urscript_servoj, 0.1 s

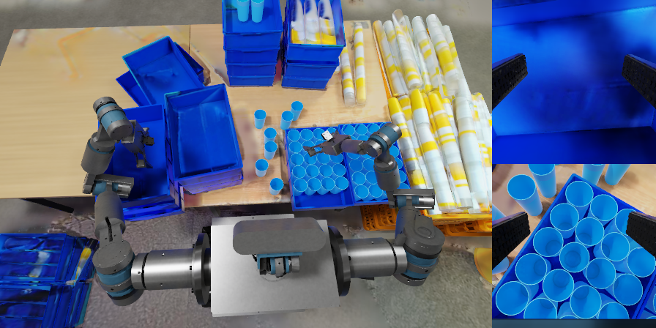R joints 141 -59 -108 -111 53 111 6, 480 -261 255, 49 23 -84, 51 -86 6, 92. L joints -141 -65 119 -115 -63 138 33, 419 410 333, 3 1 -100, -100 0 -3, 93. Camera 1 55 1271, 36 -2 -93, -5 -100 0
servoj([2.4669, -1.0269, -1.8801, -1.9411, 0.9273, 1.9395, 0.1107]) # right
rq_move(5) # right
servoj([-2.4674, -1.1270, 2.0686, -2.0010, -1.1013, 2.4001, 0.5753]) # left
rq_move(2) # left

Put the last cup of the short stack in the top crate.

servoj([2.4468, -1.1036, -1.9484, -1.8735, 0.8145, 1.7556, 0.1145]) # right
rq_move(22) # right
